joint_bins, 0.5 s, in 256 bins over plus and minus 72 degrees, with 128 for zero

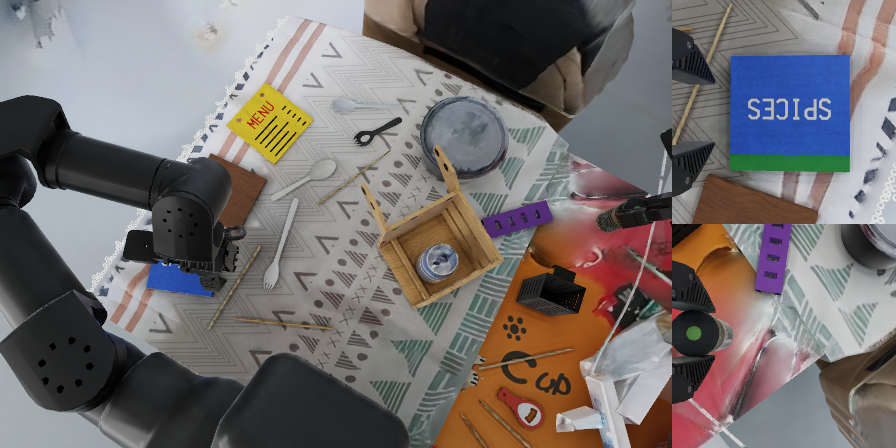R joints -99 -40 107 -60 -43 51 61, 614 -335 141, 9 14 -99, 81 -59 -1, 41. L joints -85 72 -100 -144 -60 -82 -48, 178 276 52, -1 0 -100, 93 36 -1, 55. Camera 164 18 1035, 19 11 -98, 49 -87 0

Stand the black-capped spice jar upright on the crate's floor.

118 121 121 95 116 155 114 0 128 128 128 128 128 128 128 132
